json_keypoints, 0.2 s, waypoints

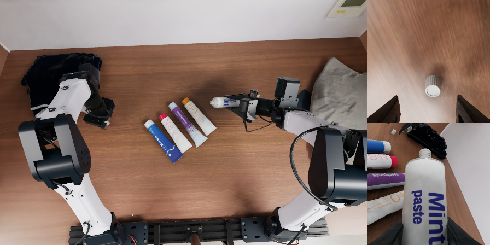R 399 -131 130, 31 92 -22, 78 -12 61, 30. L 387 313 34, -8 5 -100, 95 -31 -9, 50. Camera 72 27 796, 36 -1 -93, -4 -100 -1
{"right": {"points": [362.1, -242.1, 156.5, 379.8, -128.3, 114.5, 419.2, -134.2, 145.2]}, "left": {"points": [396.6, 307.5, 153.2, 420.0, 302.2, 30.5, 353.7, 324.1, 36.9]}}

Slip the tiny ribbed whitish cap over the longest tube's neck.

{"right": {"points": [364.1, -242.8, 157.7, 386.2, -128.6, 123.5, 412.5, -132.4, 145.4]}, "left": {"points": [410.4, 312.4, 167.1, 442.0, 300.4, 46.8, 375.8, 322.0, 47.4]}}
